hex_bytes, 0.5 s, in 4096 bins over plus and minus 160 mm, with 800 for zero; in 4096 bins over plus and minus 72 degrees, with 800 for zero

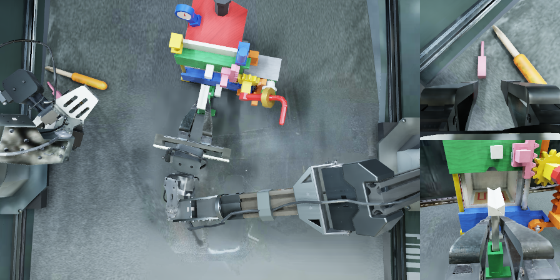R -21 608 121, 20 0 98, 98 0 -20, 9. L -331 671 135, -38 78 50, 77 -3 63, 26. Camera 719, -1 100 8, 100 1 0

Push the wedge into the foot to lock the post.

79A8017FD800800800FFF7FF8008008008008008E3
